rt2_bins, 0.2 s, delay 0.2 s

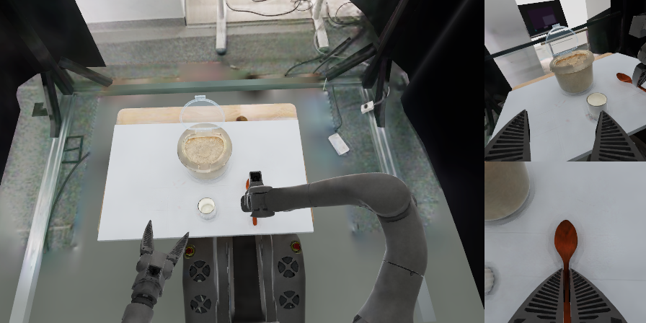R 503 -36 48, 34 1 -94, 4 -100 0, 8. L 369 248 176, 89 -14 -43, -27 -93 -26, 113. Camera 72 37 1240, 45 -3 -89, -4 -100 1

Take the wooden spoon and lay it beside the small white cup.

0 124 132 140 127 131 182 255 148 107 123 123 140 75 63
